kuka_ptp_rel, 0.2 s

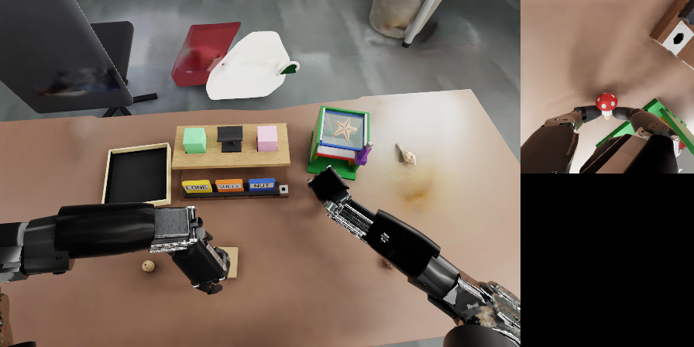R joints -38 -42 33 -97 74 19 41, 393 -222 16, 36 -17 -91, 86 44 26, 11, tips 15 33 146, 1 65 143, -6 34 79, -21 38 75, -39 42 75. L joints -105 47 -98 -105 -100 -39 42, 239 62 82, 6 -34 -94, -99 -17 -1, 91, tips -46 -14 140, -36 99 135, -20 31 71, -5 35 68, 12 40 69. Camera 134 -23 667, 46 -6 -89, -12 -99 0

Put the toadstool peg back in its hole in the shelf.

R: PTP_REL {A1 -0.41, A2 -1.08, A3 -0.26, A4 -1.51, A5 -0.68, A6 0.11, A7 1.76}
R: GRIP(0.0)
L: GRIP(96.1)
